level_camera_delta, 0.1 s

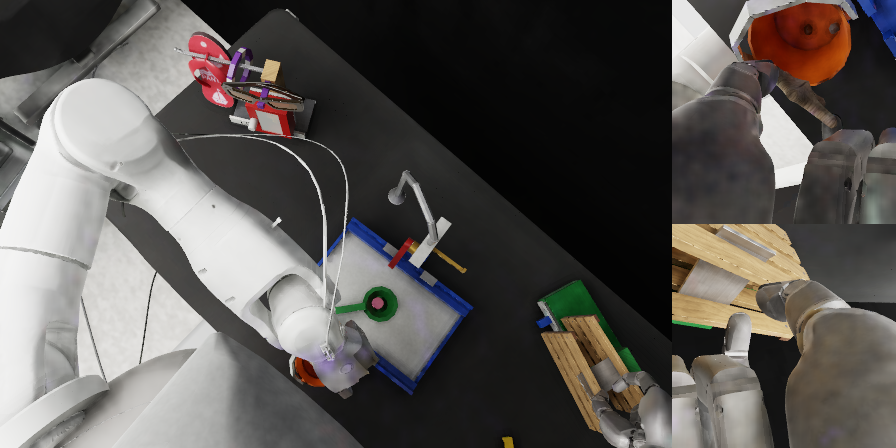R 419 804 -86, -11 97 23, -91 -1 -41, 14, tips -39 -87 192, -35 -106 191, -19 -80 96, 0 -82 92, 20 -87 81. L -14 868 -49, -14 99 8, 81 16 -57, 45, tips -47 74 198, -46 130 199, -17 78 100, 1 80 93, 21 83 84. Camera 998, 0 98 21, 100 0 0

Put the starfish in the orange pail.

R500500500500500500503t500500500i500501500l500500500 L501499499500500500493t500499500i500500500r500500500
